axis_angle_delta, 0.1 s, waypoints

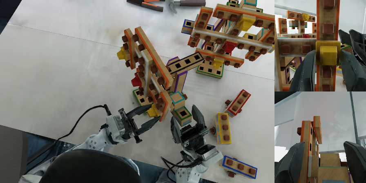R 246 -112 215, 48 46 75, 68 -74 2, 55. L 242 -38 189, 60 -72 34, -77 -64 0, 30. Camera 90 -33 687, 37 9 -92, 24 -97 0

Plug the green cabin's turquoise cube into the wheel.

right position: -0.5 -1.1 0.3; rotation: 0.44 0.81 -0.39 1.4; gripper: 5.6
left position: 0.0 0.0 0.0; rotation: 0.50 0.72 -0.48 0.9; gripper: 0.0
